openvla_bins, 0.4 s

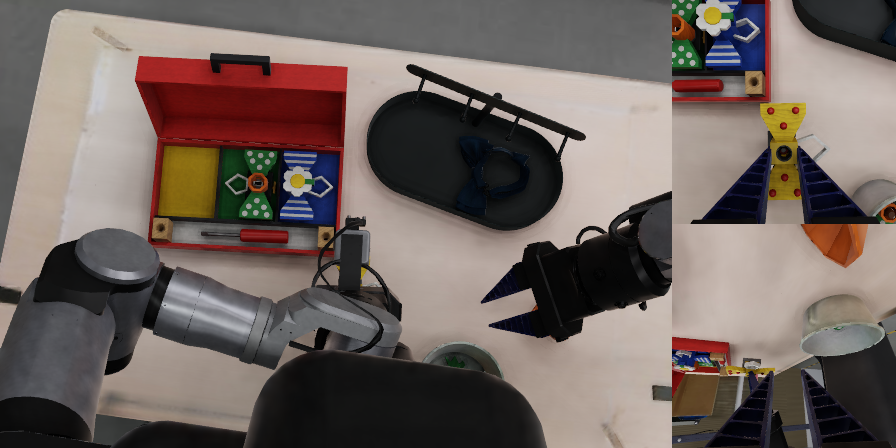R 207 116 1104, -61 31 73, 29 94 -16, 31. L 22 91 1139, 1 -23 97, 100 3 0, 28. Camera 1222, 0 -18 -98

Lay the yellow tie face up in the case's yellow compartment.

128 128 128 128 128 128 75 90 101 122 128 128 128 0
